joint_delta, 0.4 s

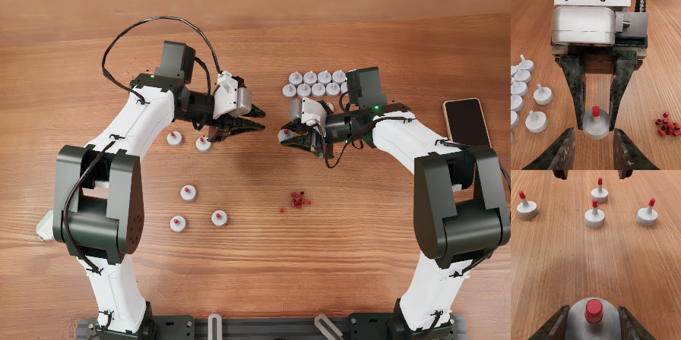R joints 11 116 69 -19 -56 -62, 383 -39 82, 8 87 -49, 100 -10 0, 32. L joints -11 119 84 -38 67 73, 387 18 149, -5 -92 -39, -100 6 -2, 26. Camera 27 9 911, 32 2 -95, -1 -100 -3

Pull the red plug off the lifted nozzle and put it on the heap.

R507508493505482498488 L490506474524492483499
